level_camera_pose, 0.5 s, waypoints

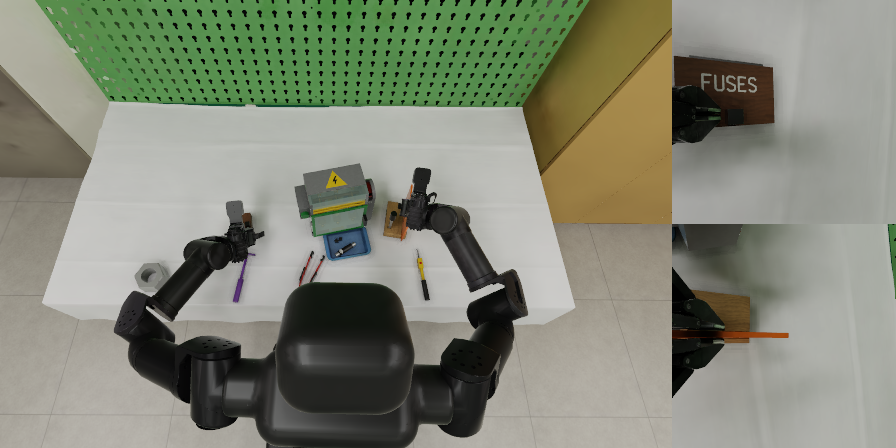R 266 1130 603, 9 85 53, 99 0 -17, 6. L -301 1221 546, -6 82 57, 99 0 12, 0. Camera 1269, 1 90 43, 100 -1 0
R566783401509585553599500483006 L425805386494582557599500512000

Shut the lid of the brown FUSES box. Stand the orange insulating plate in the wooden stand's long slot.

R566783401509585552598500482025 L425802386494582557599500511000
